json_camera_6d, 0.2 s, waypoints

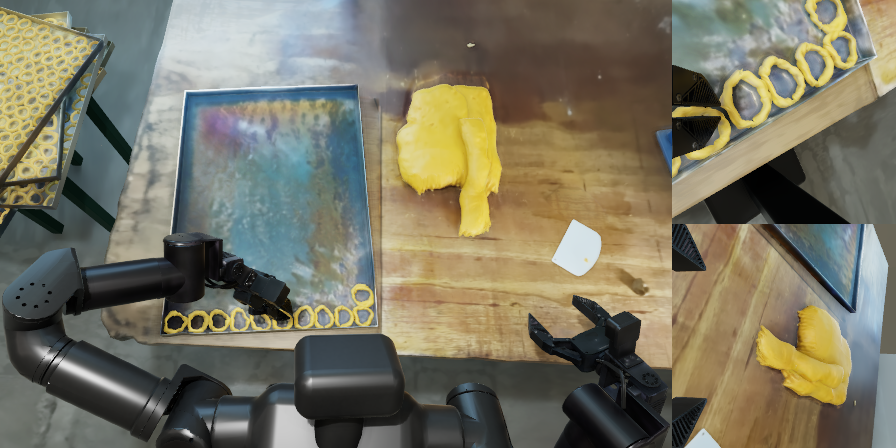R 451 171 987, -30 -49 82, 93 -32 15, 103. L -126 219 1139, 43 54 72, -46 82 -34, 9. Camera 1165, 1 -37 -93
{"right": {"position": [0.451, 0.171, 0.987], "rotation": [-0.189, -0.811, -0.554, 0.935, -0.321, 0.151], "gripper": 0.103}, "left": {"position": [-0.126, 0.219, 1.139], "rotation": [0.776, 0.186, -0.602, -0.458, 0.823, -0.336], "gripper": 0.009}}

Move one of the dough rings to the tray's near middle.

{"right": {"position": [0.451, 0.171, 0.987], "rotation": [-0.189, -0.811, -0.554, 0.935, -0.321, 0.151], "gripper": 0.103}, "left": {"position": [-0.126, 0.213, 1.128], "rotation": [0.776, 0.188, -0.603, -0.461, 0.821, -0.337], "gripper": 0.007}}
